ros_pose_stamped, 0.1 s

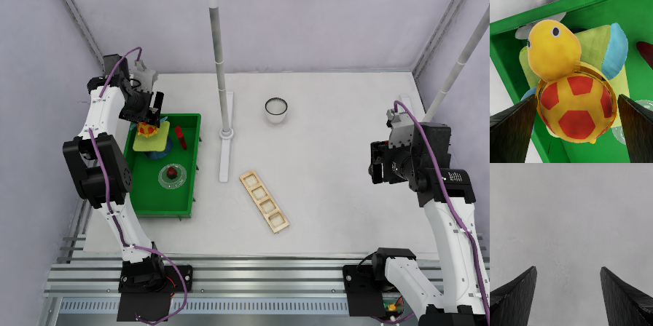R 238 -293 200, 70 13 -70, 19 -98 0, 54. L 453 362 130, 45 -13 -89, -27 -96 0, 69. Camera -171 20 941, 50 4 -87, 1 -100 -4
right_pose: {position: {x: 0.2376, y: -0.2935, z: 0.1996}, orientation: {x: -0.919, y: -0.086, z: -0.384, w: 0.036}}
right_gripper: {position: 0.0543}
left_pose: {position: {x: 0.4530, y: 0.3623, z: 0.1296}, orientation: {x: 0.962, y: -0.134, z: 0.236, w: 0.033}}
left_gripper: {position: 0.0689}

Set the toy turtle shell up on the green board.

right_gripper: {position: 0.0544}
left_pose: {position: {x: 0.4538, y: 0.3619, z: 0.1238}, orientation: {x: 0.960, y: -0.137, z: 0.240, w: 0.038}}
left_gripper: {position: 0.0455}
